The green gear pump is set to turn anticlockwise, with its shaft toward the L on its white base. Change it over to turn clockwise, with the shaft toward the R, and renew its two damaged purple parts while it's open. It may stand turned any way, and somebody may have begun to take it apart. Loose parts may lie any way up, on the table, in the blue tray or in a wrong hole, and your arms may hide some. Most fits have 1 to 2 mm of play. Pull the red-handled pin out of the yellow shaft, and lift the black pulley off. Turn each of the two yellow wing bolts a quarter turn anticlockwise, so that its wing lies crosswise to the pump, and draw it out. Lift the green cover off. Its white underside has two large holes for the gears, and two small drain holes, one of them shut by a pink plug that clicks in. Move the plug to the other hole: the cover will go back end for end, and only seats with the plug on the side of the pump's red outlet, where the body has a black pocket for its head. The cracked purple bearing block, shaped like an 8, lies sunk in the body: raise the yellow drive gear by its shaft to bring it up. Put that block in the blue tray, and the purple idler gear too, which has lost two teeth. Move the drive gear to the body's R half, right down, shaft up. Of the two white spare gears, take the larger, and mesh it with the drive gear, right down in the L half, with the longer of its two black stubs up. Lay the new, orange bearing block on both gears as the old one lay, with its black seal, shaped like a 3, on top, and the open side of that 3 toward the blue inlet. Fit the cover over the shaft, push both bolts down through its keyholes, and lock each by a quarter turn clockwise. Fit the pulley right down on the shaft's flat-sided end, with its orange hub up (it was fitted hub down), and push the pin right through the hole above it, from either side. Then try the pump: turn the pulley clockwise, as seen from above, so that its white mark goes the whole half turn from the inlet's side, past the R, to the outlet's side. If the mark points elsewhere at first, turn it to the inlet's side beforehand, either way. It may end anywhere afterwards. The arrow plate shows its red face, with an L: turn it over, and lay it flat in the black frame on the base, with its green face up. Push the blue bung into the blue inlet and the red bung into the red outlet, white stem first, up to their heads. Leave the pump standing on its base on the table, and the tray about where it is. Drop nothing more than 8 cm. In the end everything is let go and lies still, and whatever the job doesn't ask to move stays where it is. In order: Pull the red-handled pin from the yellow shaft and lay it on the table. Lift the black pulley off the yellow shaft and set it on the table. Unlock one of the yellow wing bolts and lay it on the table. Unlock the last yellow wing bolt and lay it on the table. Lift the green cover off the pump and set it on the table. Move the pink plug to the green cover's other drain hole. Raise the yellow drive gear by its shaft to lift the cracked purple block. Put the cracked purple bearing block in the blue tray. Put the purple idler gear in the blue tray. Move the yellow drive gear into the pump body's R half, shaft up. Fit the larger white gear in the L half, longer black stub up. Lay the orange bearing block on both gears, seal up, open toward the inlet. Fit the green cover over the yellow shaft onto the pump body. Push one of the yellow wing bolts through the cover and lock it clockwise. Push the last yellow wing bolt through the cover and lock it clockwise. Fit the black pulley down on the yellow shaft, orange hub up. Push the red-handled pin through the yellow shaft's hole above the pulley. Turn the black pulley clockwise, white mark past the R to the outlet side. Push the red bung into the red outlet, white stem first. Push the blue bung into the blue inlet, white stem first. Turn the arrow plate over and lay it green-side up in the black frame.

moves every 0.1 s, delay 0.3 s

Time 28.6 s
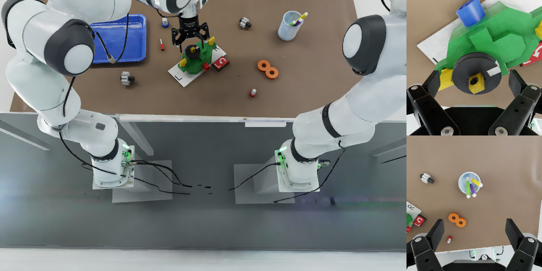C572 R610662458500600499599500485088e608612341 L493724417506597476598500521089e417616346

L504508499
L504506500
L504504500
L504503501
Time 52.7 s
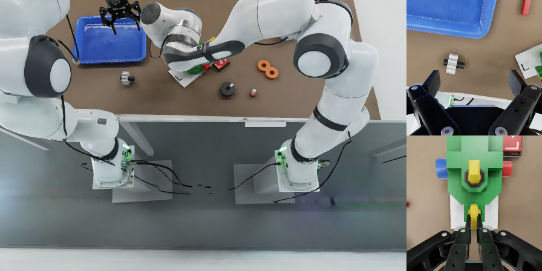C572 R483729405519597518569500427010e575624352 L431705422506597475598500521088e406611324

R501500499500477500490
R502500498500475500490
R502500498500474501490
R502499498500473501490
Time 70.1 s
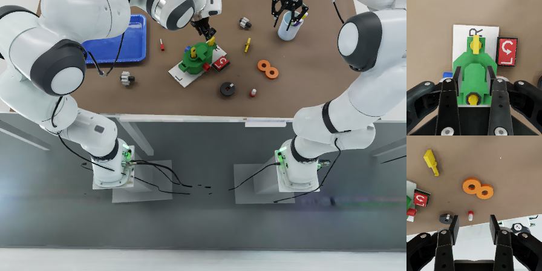C572 R583706431484589457594500467048e607614346 L507714428518597518571500430036e416613334

R498496506502498498500 L511513512500504500500
R498497505 L511510511499503500500
R498497505 L511508510
R498497505 L510506510
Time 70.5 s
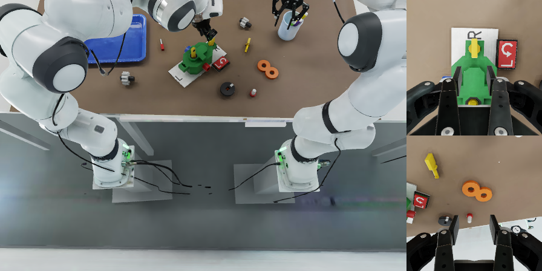C572 R583705432486590458595500468048e607614345 L508716428518596519570500428036e417614336

R498497505 L510506509
R497497505 L509506509
R497497505 L509506509
R497497505 L509506509
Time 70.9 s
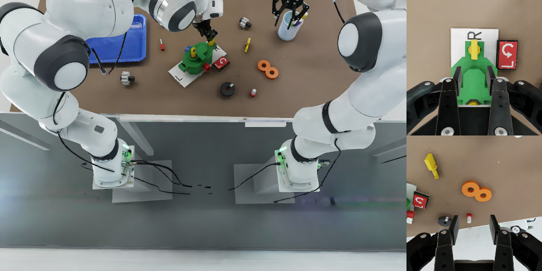C572 R583705432486590459595500468048e607613345 L508716429519597518569500428036e417614337

R498497505 L509506509
R499497505 L509506509
R499497505 L508506508
R499498504 L506505507
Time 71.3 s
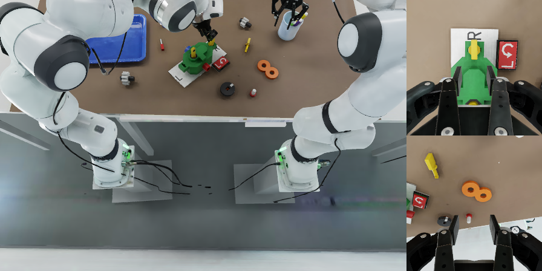C572 R583705432487590459595500469048e606613345 L508716429519597518569500428036e417614338

R500499503 L503503504
L501500503
L499498501
L499498501
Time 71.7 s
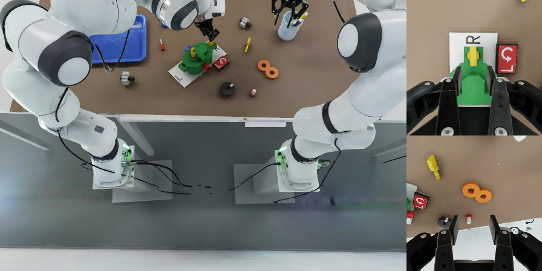C572 R583704433488591460595500470048e606613345 L511718430519597517569499427036e418615341

L498498500
R499501500 L498498500
R499501500 L498498501
R499501500 L498498501
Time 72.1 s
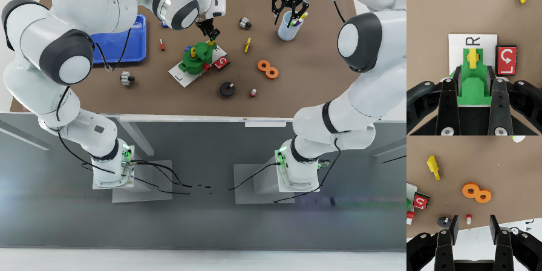C572 R583704433488591460595500470048e606614345 L511718431519597517568499427036e419615342

L498498501
L497499500
L497499500
L498504501
L499509502
L501515504
L502519504
L503520504
L502516504
L501513503
L501510503
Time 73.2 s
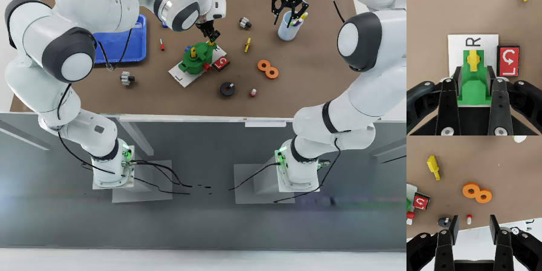C572 R583705433488591460595499470048e606614346 L512722431519597517567500426036e419616344

L501508503501497499500
L501506503501497499500
L500506502501497499500
L500507502500497500500
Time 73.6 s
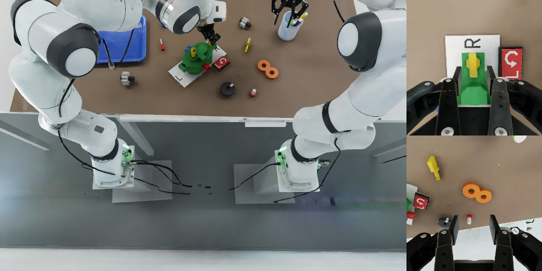C572 R583705433488591460595499469048e606614346 L512726432519597516566500425036e420617347

L499505502500497500500
L499503501500497500500
L499501502501497499500
L500499502501497499500
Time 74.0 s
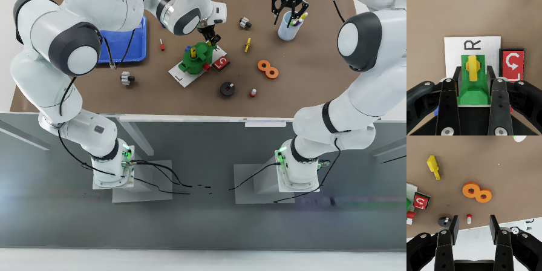C572 R583704433488591459595499470048e606614346 L513728432519597517567500425036e421618348

L499499502
hold
hold
hold
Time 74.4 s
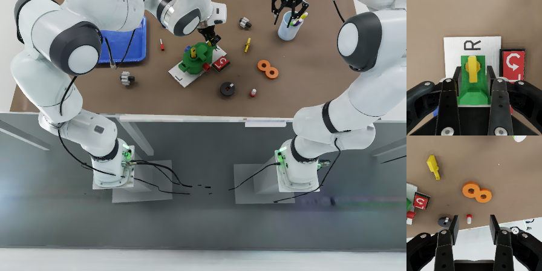C572 R583704433488591459595499470048e606614346 L513729433519597517567500425036e421618349

hold
hold
hold
hold
L499500499
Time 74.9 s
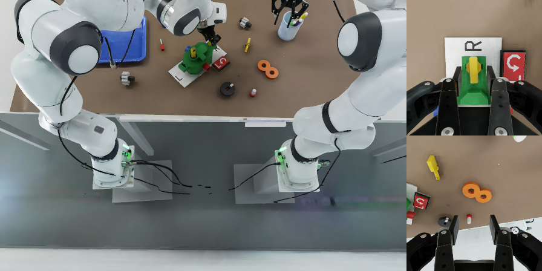C572 R583704433488591459595499470048e606614346 L513729433519597517568499427036e421618349

L499500498
L498500498
L498500499
L498500499
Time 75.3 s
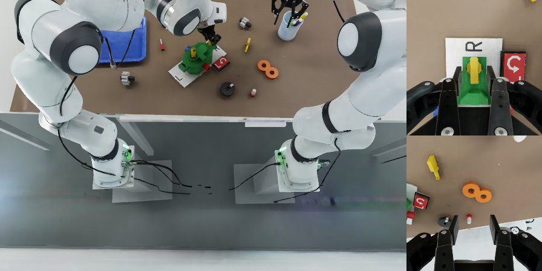C572 R583704433488591459595499470048e606614346 L513729433519596518569499427036e421618349

L498500499
L498500499
L499500499500500500464
L499500499500500500464
L499500499500500500466
L499499499500500500483
L499499499500500500490
L499499499500500500490
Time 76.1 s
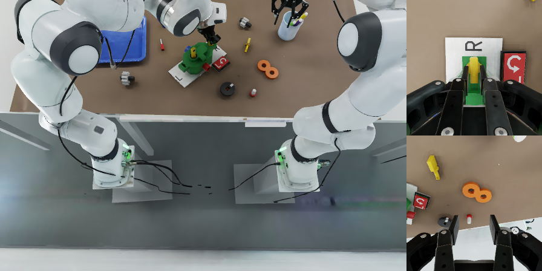C572 R583704433488591459595499470048e606614346 L513729433519596518569499427014e421618349

L499499499500500500490
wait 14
L499500499500498500490
L500500500500497500490
L500500500500491500490
L500500499500487500490
L501500499501481501490
L501501499501477501490
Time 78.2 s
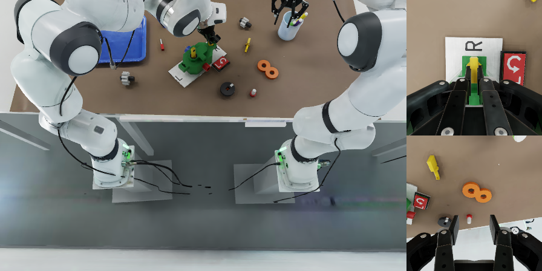C572 R583704433488591459595499470048e606614346 L513729433520596518570499429010e421618348

L501500499501475501490
L501500499500474501490
L501500499499473501490
L501501499499472502490
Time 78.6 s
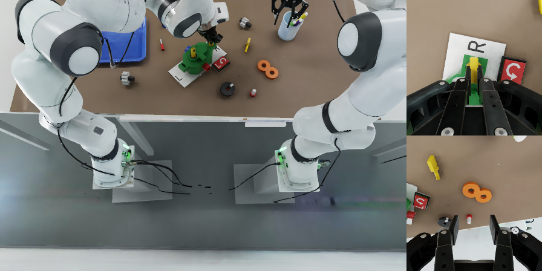C572 R583704433488591459595499470048e606614346 L513729433516596523585499447010e422618348

L502501499499472502490
L502501500499472503490
L503501501499472503490
L504501503499472503490
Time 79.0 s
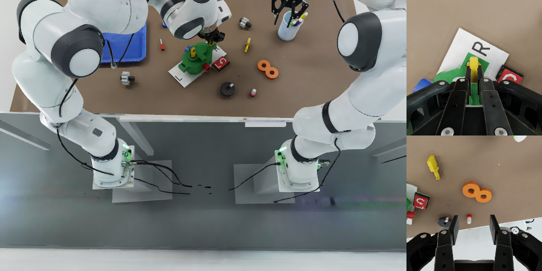C572 R583704433488591459595499470048e606614346 L513729432510596526596497473010e423618347

L505501505499472503490
L506501506499472502490
L506501507499472502490
L506501507499472503490
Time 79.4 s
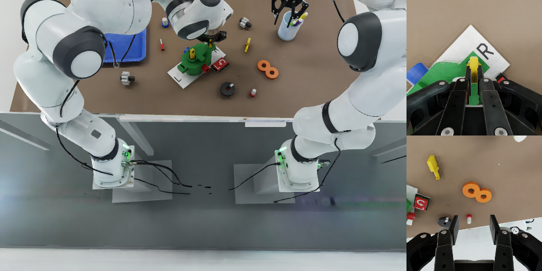C572 R583704433488591459595499470048e606614346 L513729431502596527600497502010e424618348

L506501507499472503490
L506501507499472503490
L506501507499472503490
L506501507500473503490
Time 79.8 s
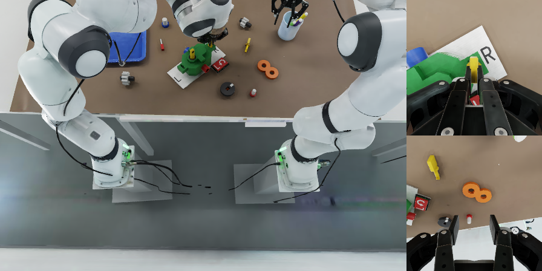C572 R583704433488591459595499470048e606614346 L513729431495597526595497530010e427620349

L506502507500475503490
L506502507499478503490
L506503507499483503490
L505504507499488503490
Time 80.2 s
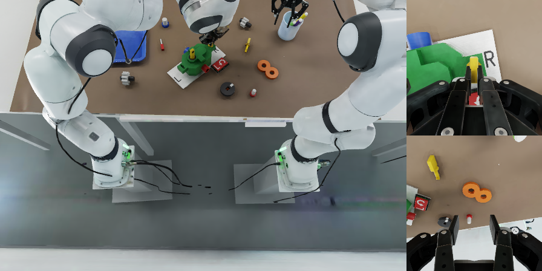C572 R583704433488591459595499470048e606614346 L513728432488597523583497555010e430621351

L505505507499492502490
L505506506499495502490
L505508506498497502490
L505508506498498502490
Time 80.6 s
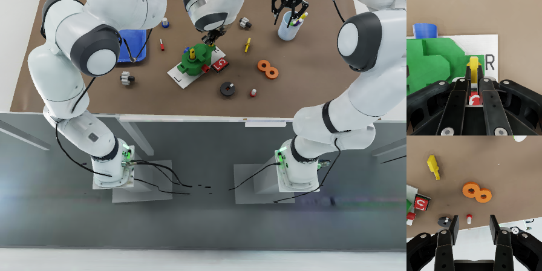C572 R583704433488591459595499470048e606614346 L513727432485596522575497566010e431622352

L505508506498498502490
L505508506498498502490
L505508506498498502490
L505508506498499502490
L505508506498499502490
L505507506
L505506506
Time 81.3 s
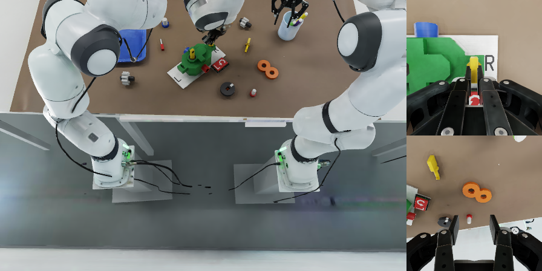C572 R583704433488591459595499470048e606614346 L513727432484596522574497567010e431623352

L505504506
L505503506
L505503506
L505503506
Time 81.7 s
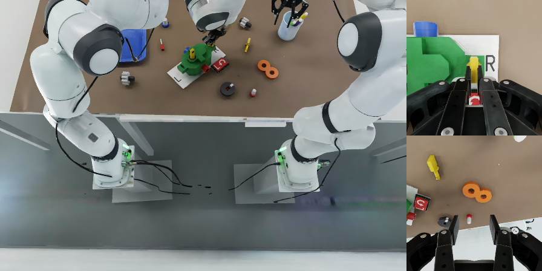C572 R583704433488591459595499470048e606614346 L514728432483596521574498568010e432623353

L505503505
L505503505
L504502505
L504501505
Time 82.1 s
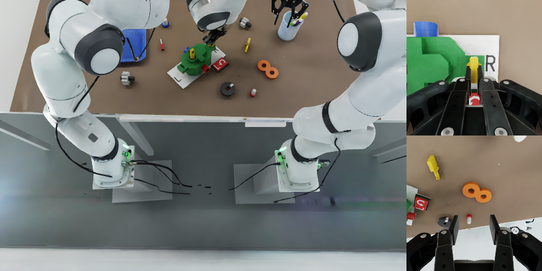C572 R583704433488591459595499470048e606614346 L514729432482596520573500568010e433624354

L504501505
L504501505
L504501505
L504501505
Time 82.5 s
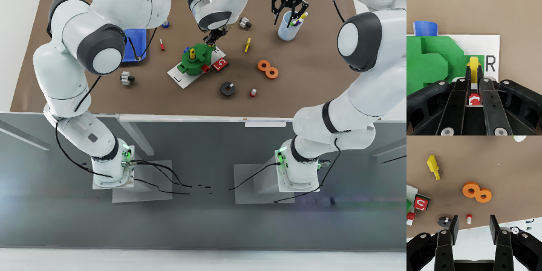C572 R583704433488591459595499470048e606614346 L514729432481596519573500568010e434624354

L504501505
L504501505
L504501505
L504501505
L503499504
L502498503
L501495501500500500490
L500493499
L500485499
L500478499
L500469499
L499462499
L494460500499499494490
L489461501498497490490
